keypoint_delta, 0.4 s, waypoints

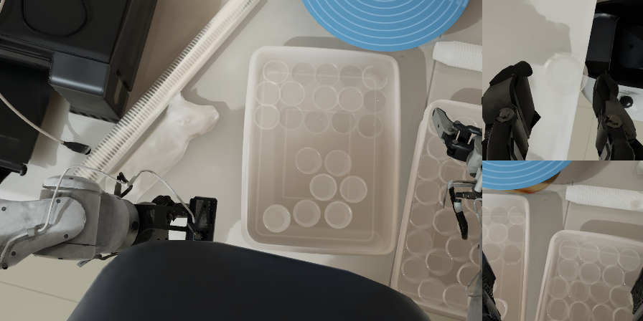R 332 805 210, 4 58 81, 100 0 -5, 120. L -87 973 50, 56 83 -4, -7 0 -100, 50. Camera 1029, 0 98 17, 100 0 0

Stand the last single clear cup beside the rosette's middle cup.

R500500500500500500500501500 L499527500501500495500501504
